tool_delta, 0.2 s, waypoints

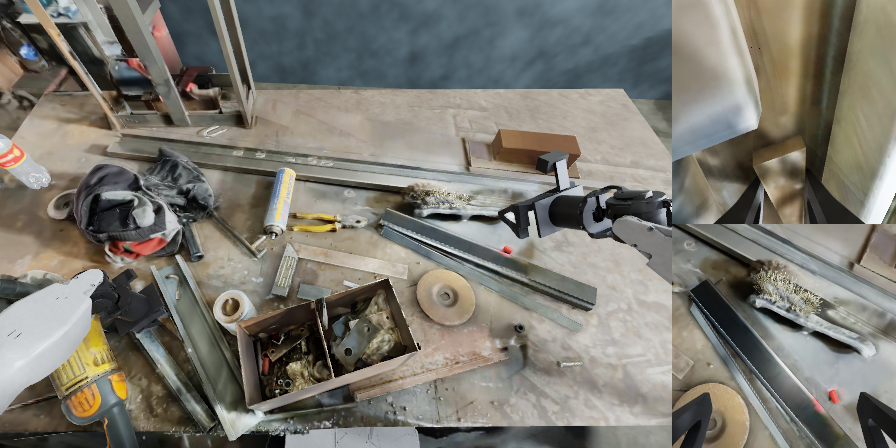R 375 550 379, -24 76 61, 93 -1 37, 89. L -415 793 227, 16 98 6, 78 -16 61, 25. Base. Head 0 58. Camera 807, 0 85 53, 100 0 0

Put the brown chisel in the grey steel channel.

R500500500 L501502500499501500475 B500500500 E500500
